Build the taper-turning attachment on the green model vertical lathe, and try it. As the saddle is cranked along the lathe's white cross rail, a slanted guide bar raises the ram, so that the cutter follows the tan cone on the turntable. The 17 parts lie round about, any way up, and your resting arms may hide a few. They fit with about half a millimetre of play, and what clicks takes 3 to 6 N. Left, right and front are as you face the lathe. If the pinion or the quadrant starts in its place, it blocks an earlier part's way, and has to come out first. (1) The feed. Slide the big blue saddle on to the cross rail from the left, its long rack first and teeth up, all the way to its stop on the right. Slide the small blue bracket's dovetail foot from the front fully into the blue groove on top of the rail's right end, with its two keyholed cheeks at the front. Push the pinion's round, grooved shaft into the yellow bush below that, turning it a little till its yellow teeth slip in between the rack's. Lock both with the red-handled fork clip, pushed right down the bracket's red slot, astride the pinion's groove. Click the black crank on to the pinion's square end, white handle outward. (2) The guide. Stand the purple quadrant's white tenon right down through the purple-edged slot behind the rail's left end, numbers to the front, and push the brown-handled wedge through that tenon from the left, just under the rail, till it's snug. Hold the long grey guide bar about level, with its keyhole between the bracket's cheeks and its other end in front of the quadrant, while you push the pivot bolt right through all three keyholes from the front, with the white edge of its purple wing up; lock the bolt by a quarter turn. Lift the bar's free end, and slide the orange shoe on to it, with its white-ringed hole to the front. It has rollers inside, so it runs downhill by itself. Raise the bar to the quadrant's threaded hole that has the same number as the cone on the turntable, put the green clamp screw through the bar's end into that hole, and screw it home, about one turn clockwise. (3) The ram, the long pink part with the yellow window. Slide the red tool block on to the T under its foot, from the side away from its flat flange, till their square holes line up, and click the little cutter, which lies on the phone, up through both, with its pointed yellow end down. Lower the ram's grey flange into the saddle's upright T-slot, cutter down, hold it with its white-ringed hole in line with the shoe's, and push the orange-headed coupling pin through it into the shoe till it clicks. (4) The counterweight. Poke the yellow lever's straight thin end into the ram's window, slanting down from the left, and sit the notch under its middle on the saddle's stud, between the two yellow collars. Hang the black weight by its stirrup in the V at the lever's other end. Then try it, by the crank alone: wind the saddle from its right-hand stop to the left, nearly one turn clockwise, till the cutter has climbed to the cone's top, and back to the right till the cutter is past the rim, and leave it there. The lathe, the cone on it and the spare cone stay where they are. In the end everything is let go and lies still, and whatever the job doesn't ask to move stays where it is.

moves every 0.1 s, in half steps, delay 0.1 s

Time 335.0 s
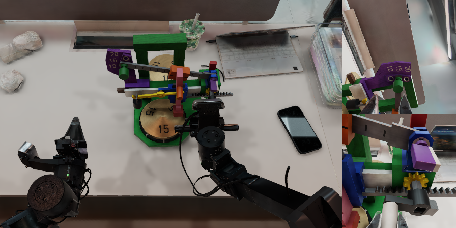C561 R526676356498521598600500502015 L450645324492507599517402509019

R500516498
R502516500
R502520500
R502522498
R504520498
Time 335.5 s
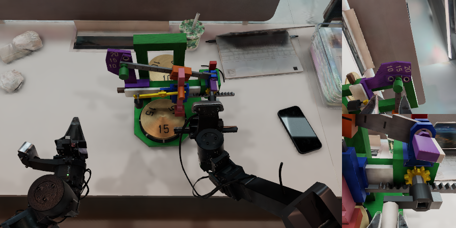C561 R526679356498520598600501502015 L450645324492507599517402509019

R506520498
R506522498
R510522497
R510520497
R510518499
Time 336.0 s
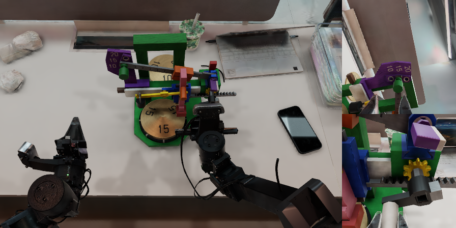C561 R526681356497520598600502503015 L450645324492507599517402509019

R514518499
R518520499
R518520499
R522522499496502494490
R526524498495504492490
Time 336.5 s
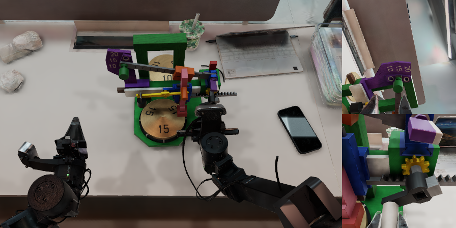C561 R528683356495519598600503505015 L450645324492507599517402509019

R526518498498504494490
R526514498498504496490
R528512500498506496490
R528510500498506494490
R528506500500506496490
